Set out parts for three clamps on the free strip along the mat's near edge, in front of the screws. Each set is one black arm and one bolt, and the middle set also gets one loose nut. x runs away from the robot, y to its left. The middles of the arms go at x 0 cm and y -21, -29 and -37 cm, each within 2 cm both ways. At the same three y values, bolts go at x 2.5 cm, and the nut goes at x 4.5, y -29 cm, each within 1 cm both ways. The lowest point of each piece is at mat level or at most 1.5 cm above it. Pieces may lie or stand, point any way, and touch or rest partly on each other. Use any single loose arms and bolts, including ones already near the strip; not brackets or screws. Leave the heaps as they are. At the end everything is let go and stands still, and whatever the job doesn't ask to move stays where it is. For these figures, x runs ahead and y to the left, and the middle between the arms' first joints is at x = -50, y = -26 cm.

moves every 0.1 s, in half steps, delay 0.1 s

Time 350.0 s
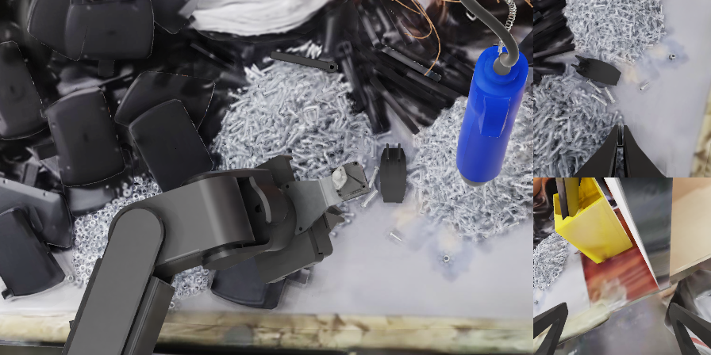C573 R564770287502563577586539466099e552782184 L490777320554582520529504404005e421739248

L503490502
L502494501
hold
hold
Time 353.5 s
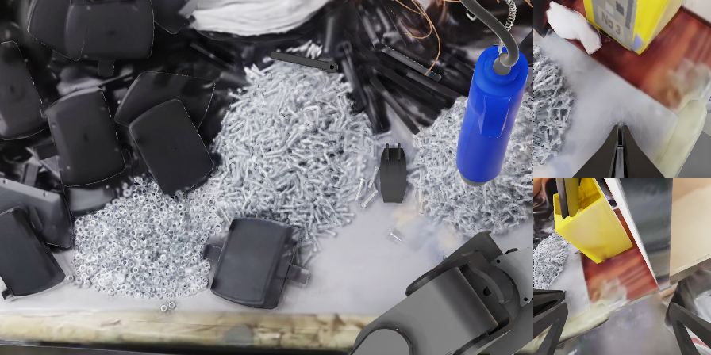C573 R564770287502563577586539466099e552782184 L536782306549581532555501416005e452756241

L498510499
L498506499
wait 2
L500502500500500500514
L498504499500500500512
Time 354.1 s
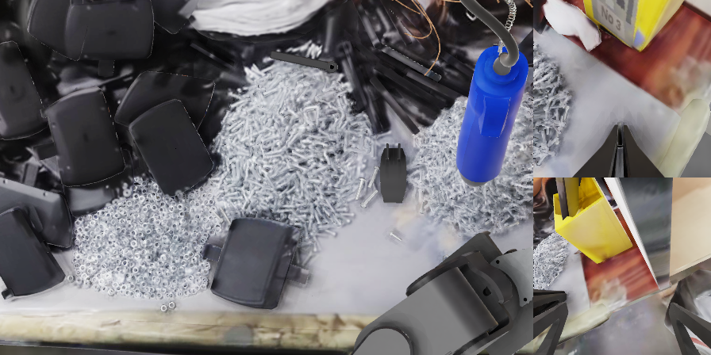C573 R564770287502563577586539466099e552782184 L536784306548581532555500416005e452756241

L498502499499500502509
hold
hold
hold
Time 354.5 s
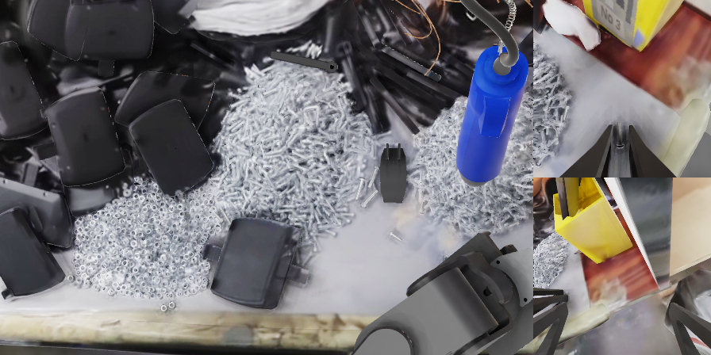C573 R564770287502563577586539466099e552782184 L536784306548582532555500416015e452756241

L500488507
L501474514
L482464506505498496500
L467460489510496492500
L445466483515494488505
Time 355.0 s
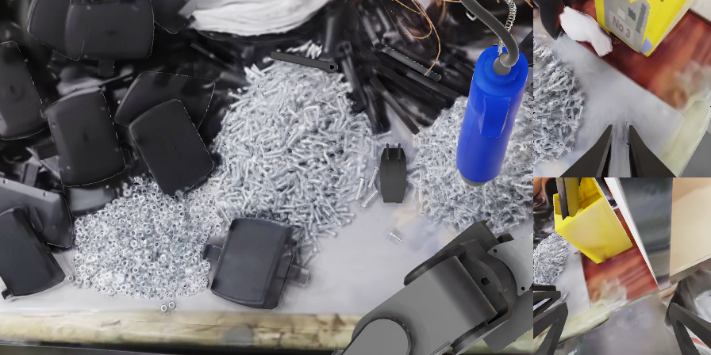C573 R564770287502563577586539466099e552782184 L534781308547582533555501417015e452754242

L429484482516492486505e423530457
L424488486515492488500e424526456
L425486496513494494507
L433484506509494494507
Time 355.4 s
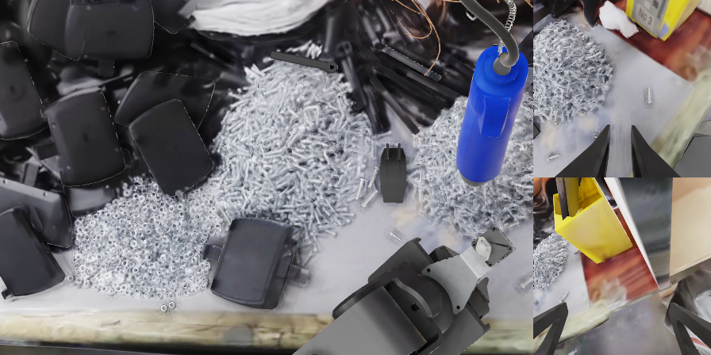C573 R564770287502563577586539466099e552782184 L520776306551574544561505421021e438759235

L429486513508496495500
L429492524504496498506
L432498533499496502506
L438498539496496502500
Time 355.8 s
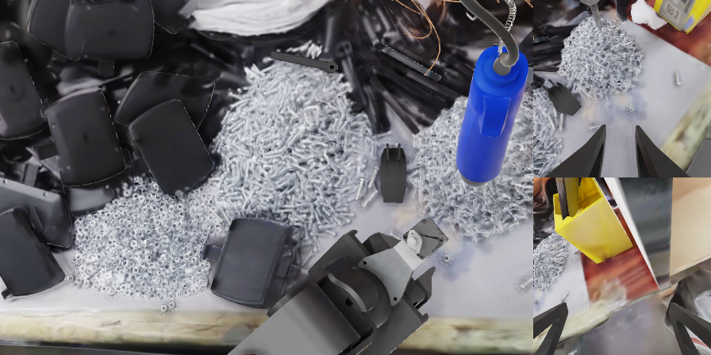C573 R564770287502563577586539466099e552782184 L509774309551571548563507423028e429759233

L445500555494496506500
L456502560492498509500
L470504552490498508500
L479506539492498505500
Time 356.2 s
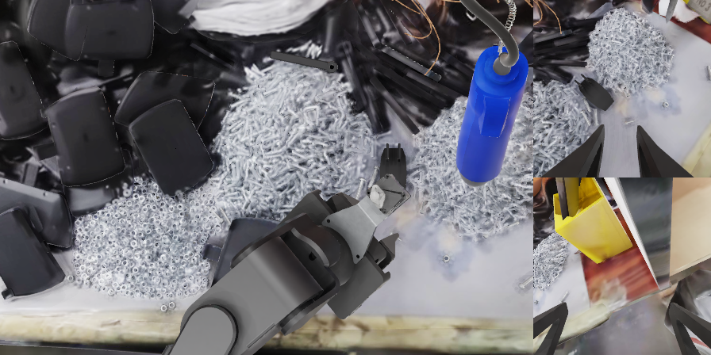C573 R564770287502563577586539466099e552782184 L499773319548575545563506422031e426753238

L486510527492500505500
L496514518493500503500
L505512515
L514514508496502500500
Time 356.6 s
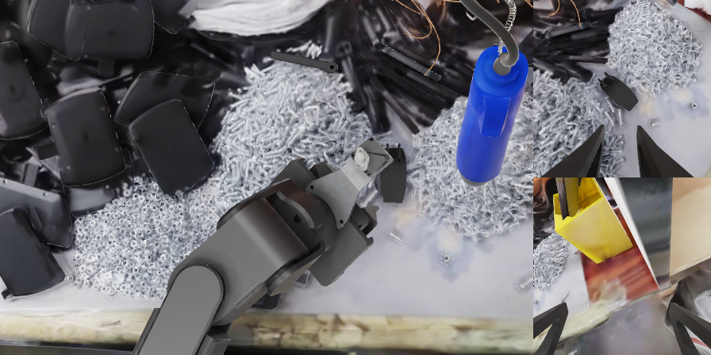C573 R564770287502563577586539466099e552782184 L496775324545578542564505423031e426748242

L515514507
L513508510497500501500
L510508511496500502500
L512508507
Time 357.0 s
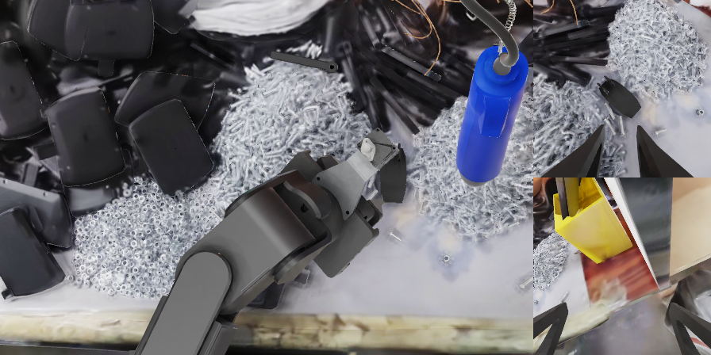C573 R564770287502563577586539466099e552782184 L497778326545580540563503423031e428747244

L510504504
L506502499
L507500497
L507500497
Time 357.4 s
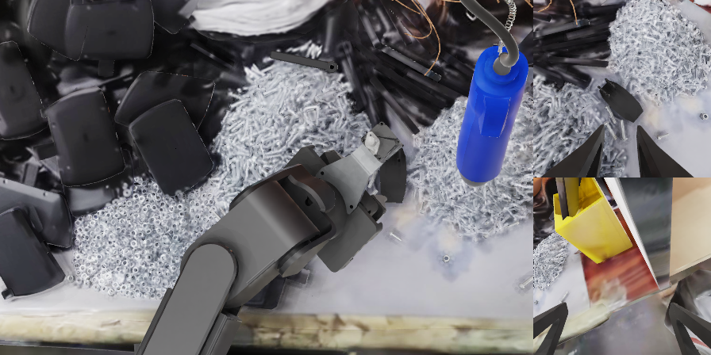C573 R564770287502563577586539466099e552782184 L497778327544580540563503423031e429746245

L508500498
L507500497
L506500499
L507500497
L507500497
L507500497
L508500498
L507500497
L506500499
L506500499
L506500499
L508514495497502501486
L510530495496502500486
L506536490493500500493
L501536484493500500500
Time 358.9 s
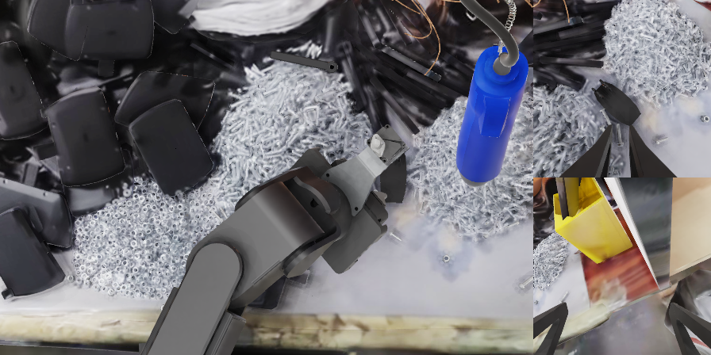C573 R564770287502563577586539466099e552782184 L499781327545581538563502422016e430746245

L501524484
L502526482494500501500
L501524484
L501518487496500500500
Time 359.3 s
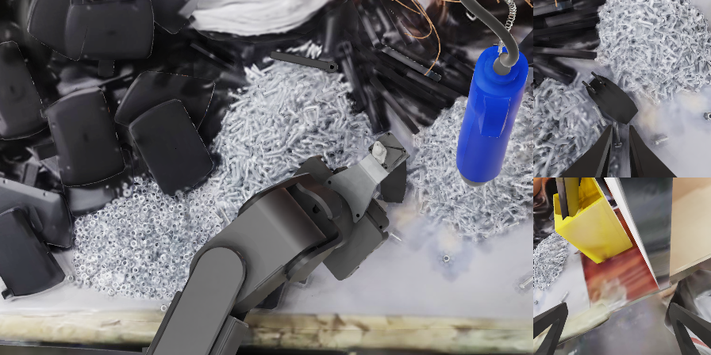C573 R564770287502563577586539466099e552782184 L499784325545582537563501422016e431747245

L501516487496502500494
L501518487496502500494
L500518488496500500486
L499518490496500500490
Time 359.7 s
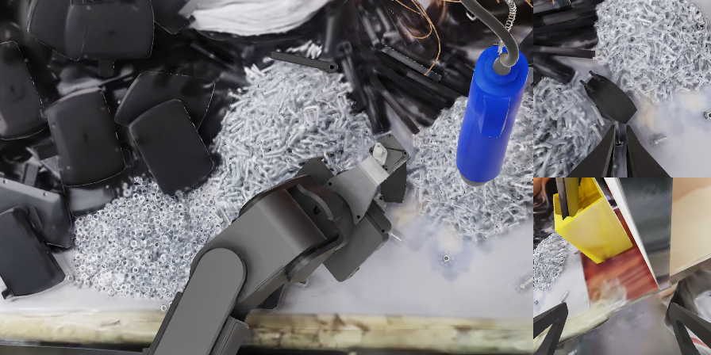C573 R564770287502563577586539466099e552782184 L499784325545582536562501422010e431747245

L499518490496500500495
L500518488496500500495
L499518490496500500495
L500494504501500498495
L499468521506500499495
L499456528507500500495
L500450531510498499495
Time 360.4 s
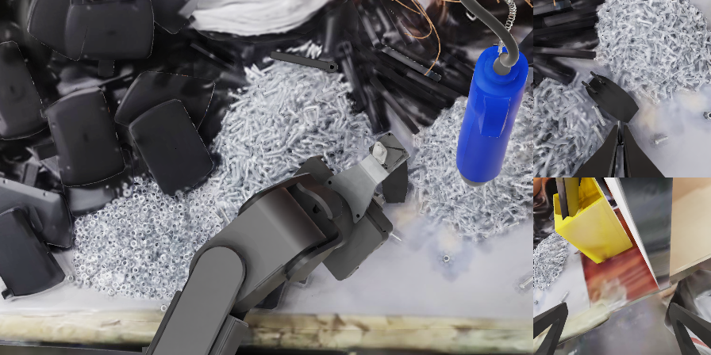C573 R564770287502563577586539466099e552782184 L499782326545581537562501422005e431747245

L502460515506500499495
L501474498
L501484498
L502484501
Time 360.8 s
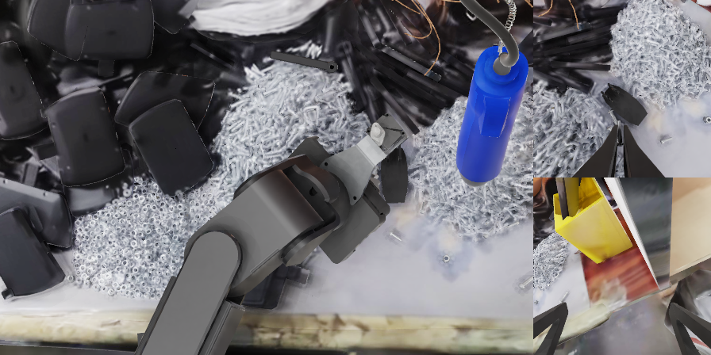C573 R564770287502563577586539466099e552782184 L498778329543582538563503422005e431744247

L500490500
L500488500
L500488500
L500490500
L500492500
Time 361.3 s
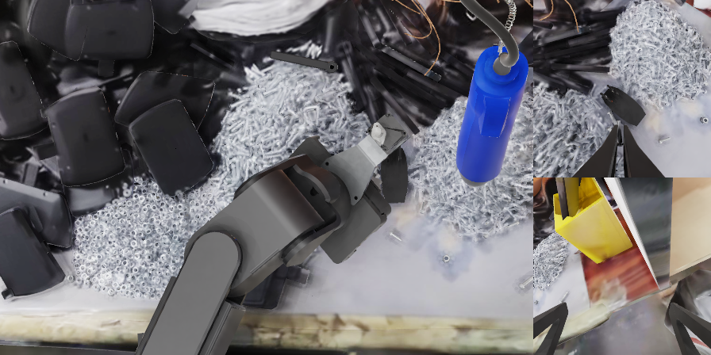C573 R564770287502563577586539466099e552782184 L498777328544581539562504422005e431744247

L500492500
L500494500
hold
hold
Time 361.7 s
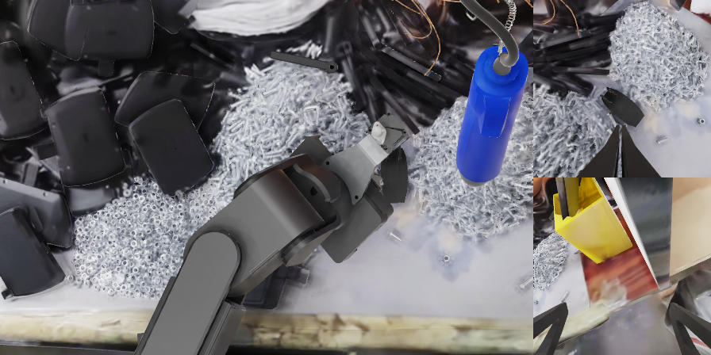C573 R564770287502563577586539466099e552782184 L499776329545580539562503422001e431744247

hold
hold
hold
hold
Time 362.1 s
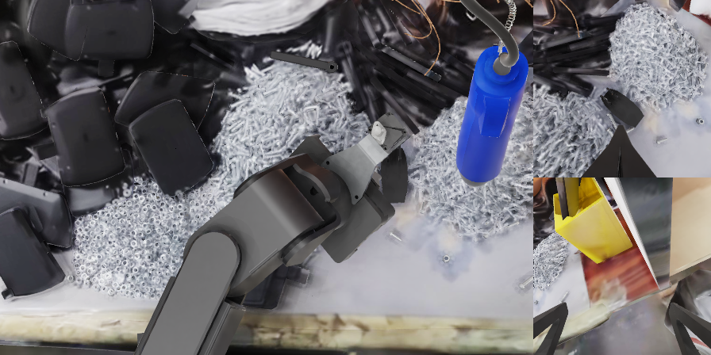C573 R564770287502563577586539466099e552782184 L499776329545580539562503422000e430744247

L500502500500500500534
L500500500500500500534
L499500502500500500525
L500500500500500500506
hold
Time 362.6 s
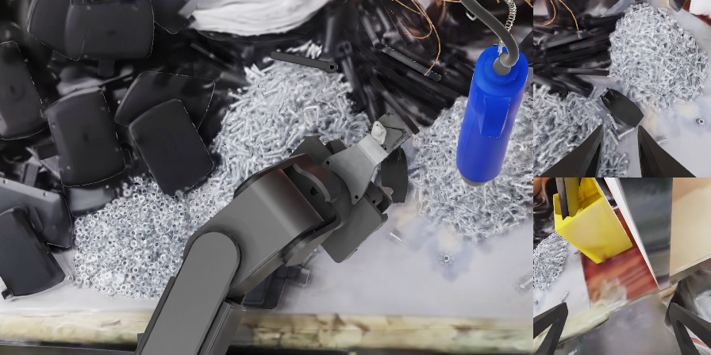C573 R564770287502563577586539466099e552782184 L499776329545580539562503422033e430744247

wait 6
L497504501503512499500
L496506502506524499500
L485508509506526501495
L475514510505528503495
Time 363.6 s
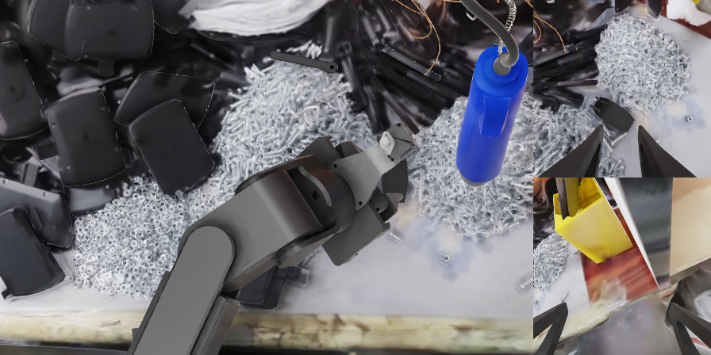C573 R564770287502563577586539466099e552782184 L501774327553577536551506414032e430742249

L478518505504530505493
L480520506503528507500
L481518507503528507493
L481518507503528507495
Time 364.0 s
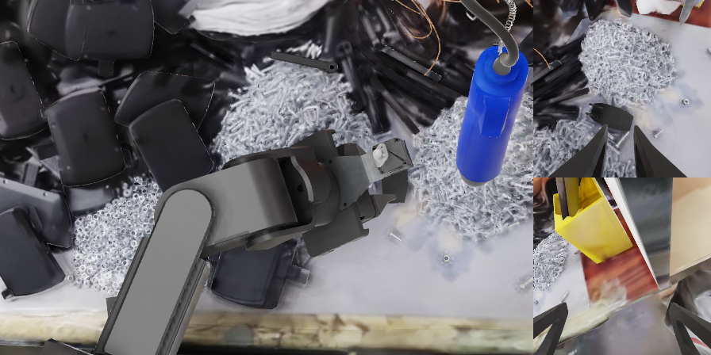C573 R564770287502563577586539466099e552782184 L501775327560575527530510405025e428735253

L486516508503528507493
L489516507505528508500
L500512504505530508500
L503510499505532508500
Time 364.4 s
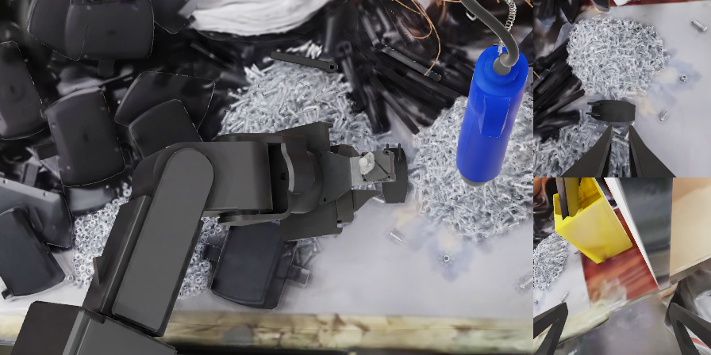C573 R564770287502563577586539466099e552782184 L499777327565575515504517401015e432722259

L501512503506528509500
L499514502505526510500
L496514500502514508500
L495508504500500507500
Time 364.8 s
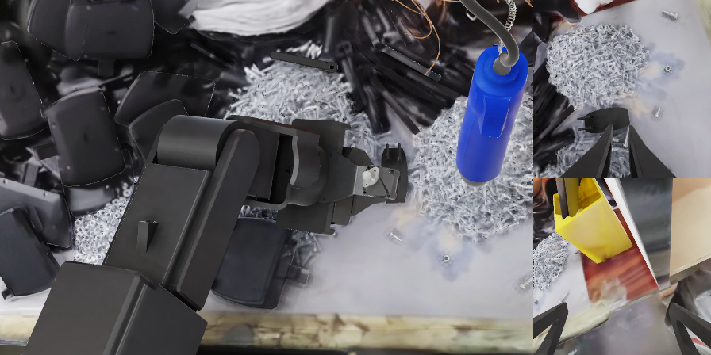C573 R564770287502563577586539466099e552782184 L500778326565576504482521404015e440712265

L495504504
L496502502
L496502502
hold
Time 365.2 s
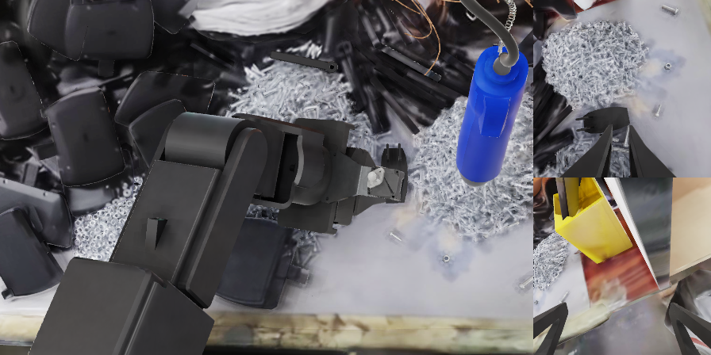C573 R564770287502563577586539466099e552782184 L500779326563577504481521404015e442711265

hold
L499504502
L497504501
L494504501
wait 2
L497514498497500501500
L494524494
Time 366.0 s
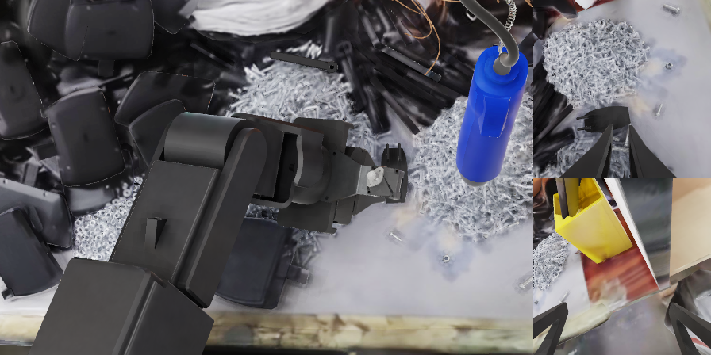C573 R564770287502563577586539466099e552782184 L500779327564577504482521404015e442711265

L494534491494500506500
L502528485494500501500e513510498
L501528487495500504500e507512497
L498524485
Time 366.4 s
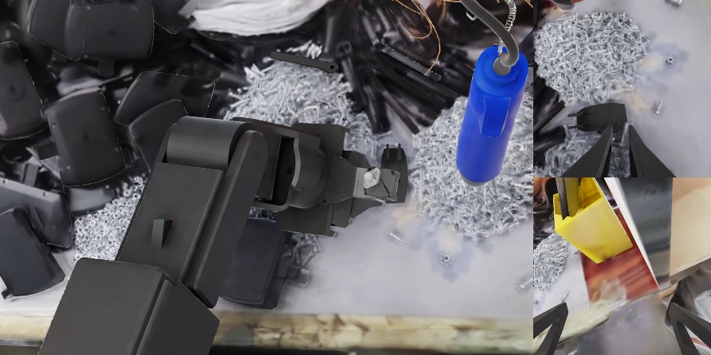C573 R564770287502563577586539466099e552782184 L499782326563578503482519403015e444711265

L506516487
L502520485496500500500
L502522485496502500493
L502522485496502500493
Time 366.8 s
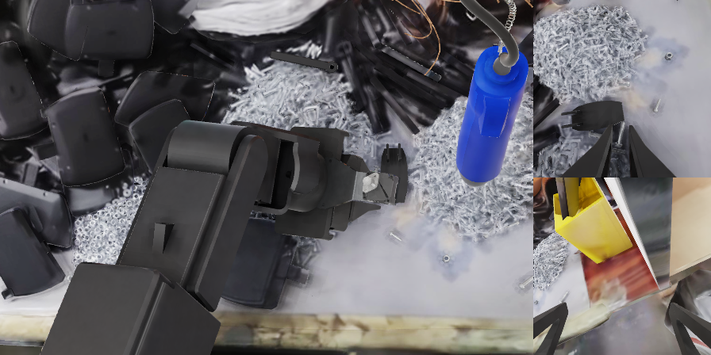C573 R564770287502563577586539466099e552782184 L499783326564577503483518403013e443712265

L498520487497500505489
L499518490498500503494
L500518488
L497518489
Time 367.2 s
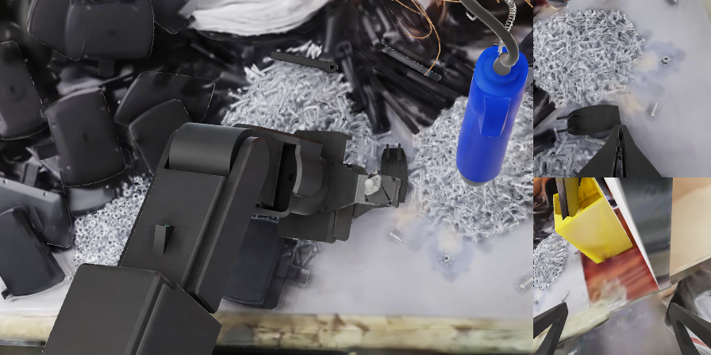C573 R564770287502563577586539466099e552782184 L500783325564577502483517403003e443713265

L497518489
L498494503501502503497
L497468520506502501497
L497458528510500504497
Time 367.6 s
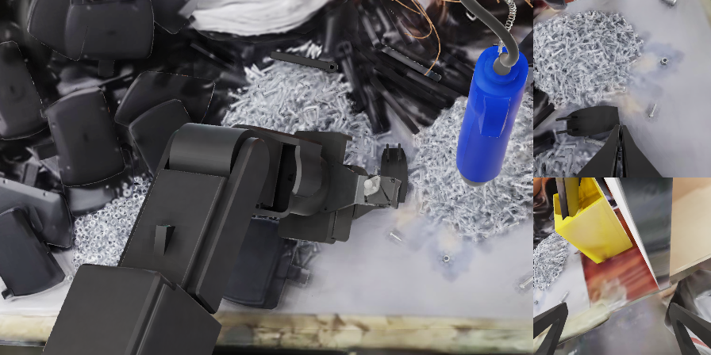C573 R564770287502563577586539466099e552782184 L500783325565576502482517403003e443713265

L500450531510500504497
L498460518506500501497
L499472506
L501484498
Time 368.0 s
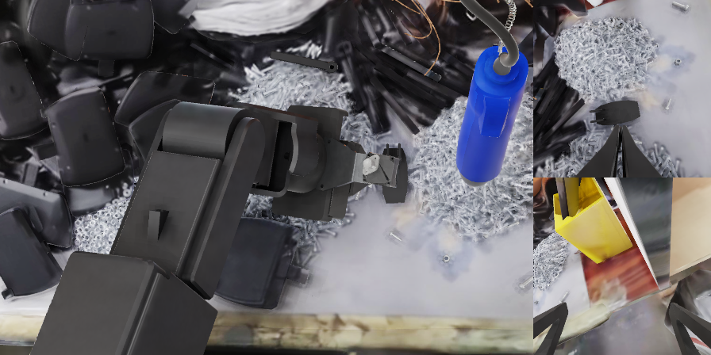C573 R564770287502563577586539466099e552782184 L499776329563578506483522404003e443708266

L497492501
L497498501
hold
L497498501
L497498501
L497498501
L497498501
L497498501
L497498501
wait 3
L493498477498498499497
L489498453497494498497
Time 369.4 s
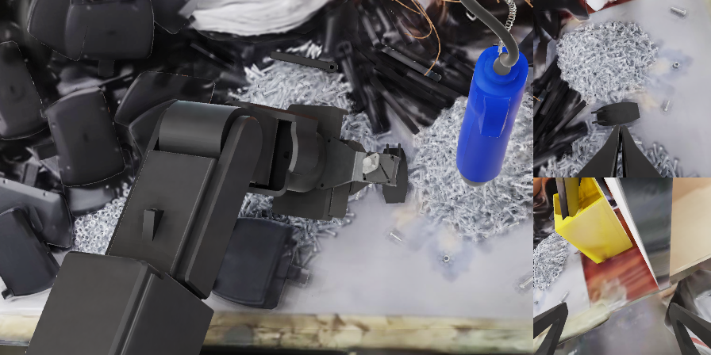C573 R564770287502563577586539466099e552782184 L499775329562578507484522404003e440710264

L504508432494492491497
L527526418488490493497
L543516423488492493497
L557504441490492494497
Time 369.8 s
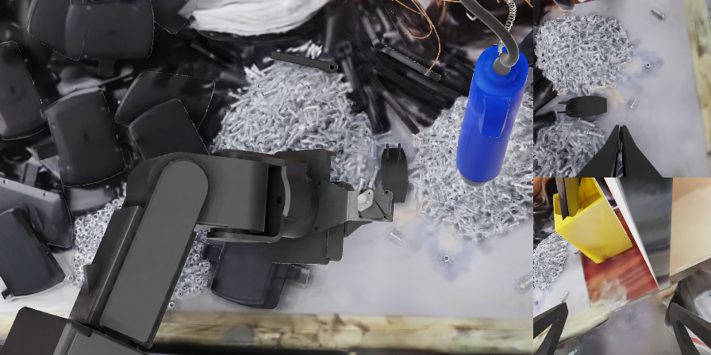C573 R564770287502563577586539466099e552782184 L497776319561579508492516402003e427724257

L557508457490488496497
L561510462489490498498
L557506465490498496497
L551514470492498498497
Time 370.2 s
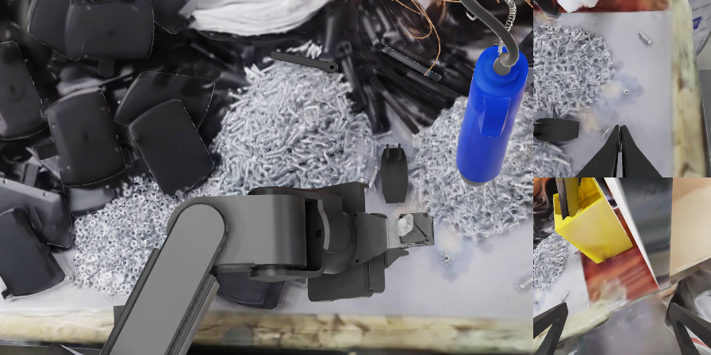C573 R564770287502563577586539466099e552782184 L505777311561579508502508400003e427735252

L537516483491494499498
L538518481491498499498
L537518483493498500498
L528516485494498499498
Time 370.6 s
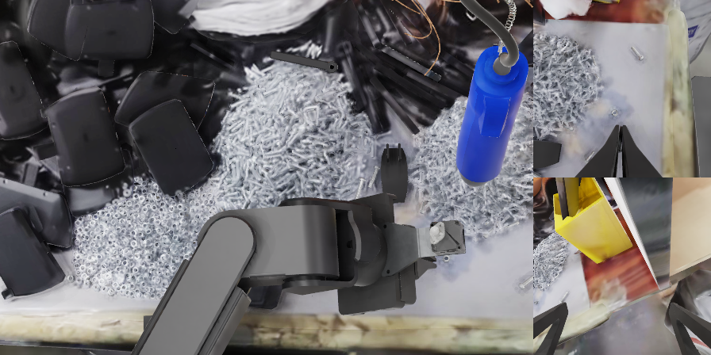C573 R564770287502563577586539466099e552782184 L512779308561579507505504400003e431739251

L519516484494500499498
L515520488
L518520490
L518524490
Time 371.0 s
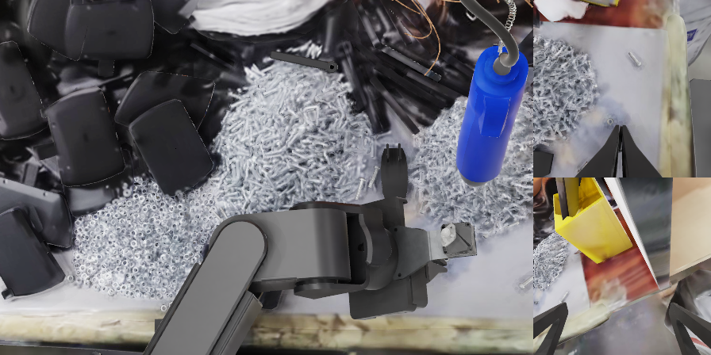C573 R564770287502563577586539466099e552782184 L514780307562579506506503400003e432739251

L514528490
L509524489
L509520489
L511516490
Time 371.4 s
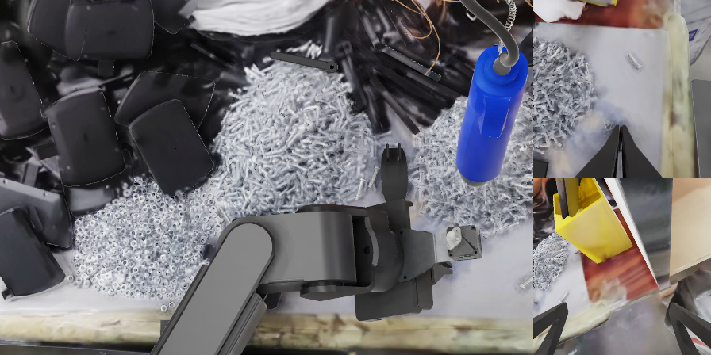C573 R564770287502563577586539466099e552782184 L515781307562578506506503400003e433740251

L508516491
L508514491
L508514491
L508514491
L510514492
L510514492
L507512493
L504510493
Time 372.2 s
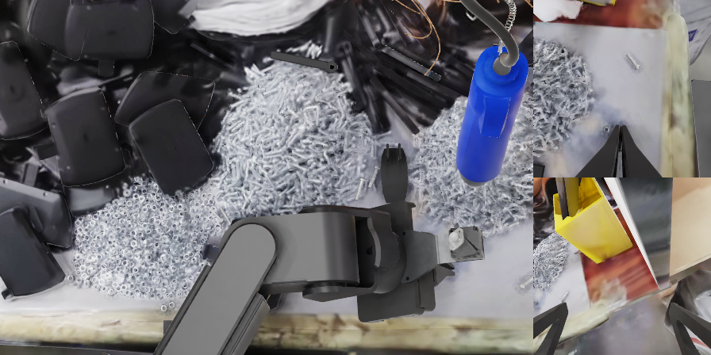C573 R564770287502563577586539466099e552782184 L516782307562578505506502400003e434740251

L504510493
L504510493
L504510493
L506510494
L505508496
L504504498
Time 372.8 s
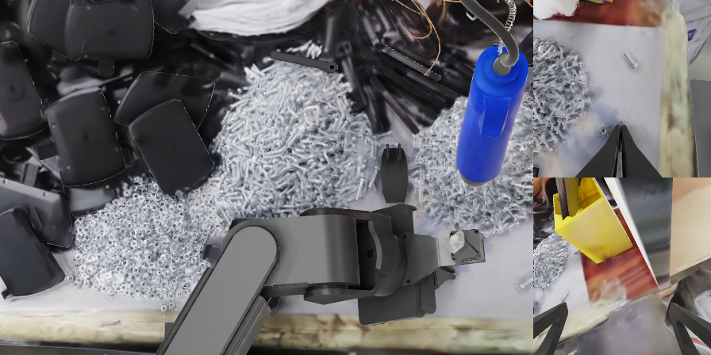C573 R564770287502563577586539466099e552782184 L516783306562579505506502400003e434740251

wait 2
L503502499498500499514
L503502499498500499511
L503502499500500500508
hold
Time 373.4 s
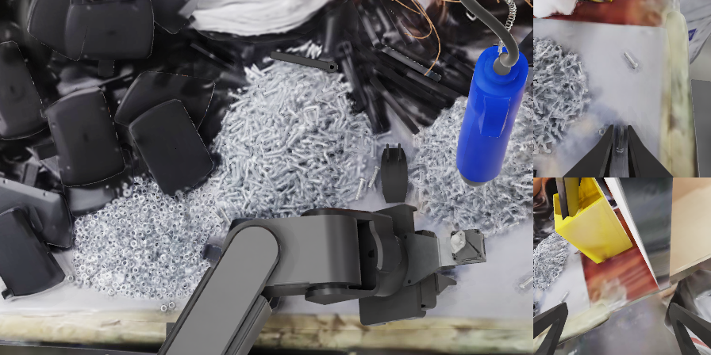C573 R564770287502563577586539466099e552782184 L516783306562579505506501400013e434740251

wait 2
L502486504
L502472508
L483458504502494497500
L464452501507488497500
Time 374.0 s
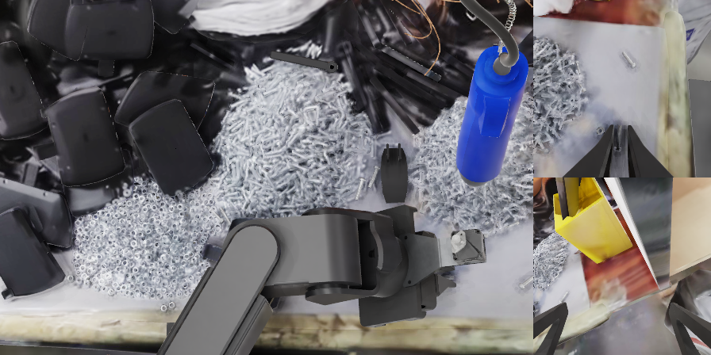C573 R564770287502563577586539466099e552782184 L516782306561579504507499400013e433741250

L440454505511478497500
L424478505508468498500
L435488510506468499500
L448486520506468501500
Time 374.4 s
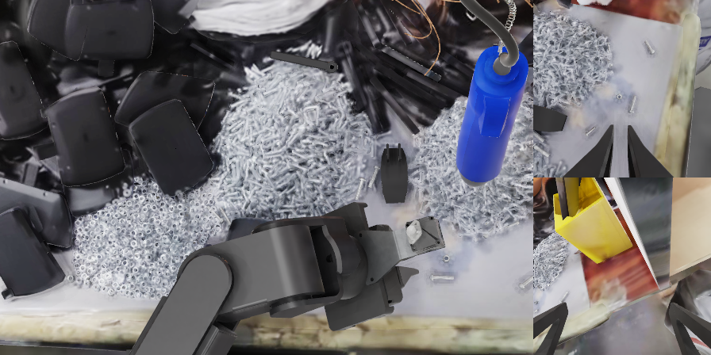C573 R564770287502563577586539466099e552782184 L507777308560579516523503403013e425744245

L461482532505466503500
L465484535502466501500
L472494534499466502500
L479496534498466503500
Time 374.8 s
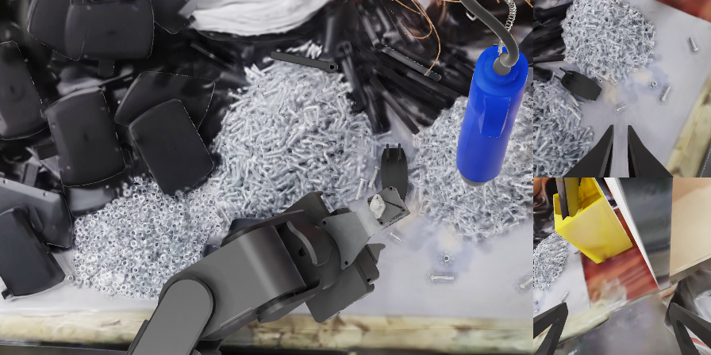C573 R564770287502563577586539466099e552782184 L497776315550580533550505413013e422748241

L492492532497466501500
L503490533497468501500e538516503
L504492531497468501500
L507496530495466497500
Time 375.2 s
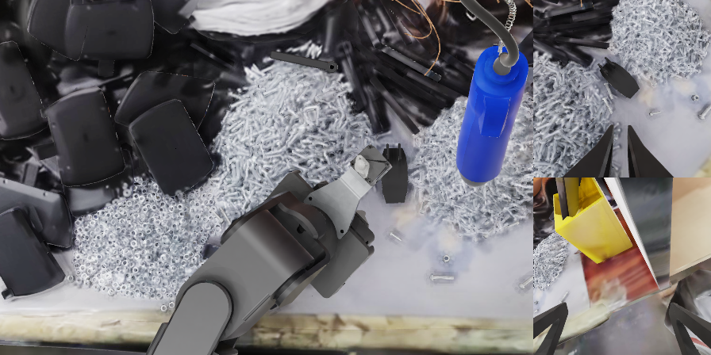C573 R564770287502563577586539466099e552782184 L494776322537582543570505429013e427750241

L501502529493468500500
L500506526493472500500
L501502522496478500500
L499500516496486500500
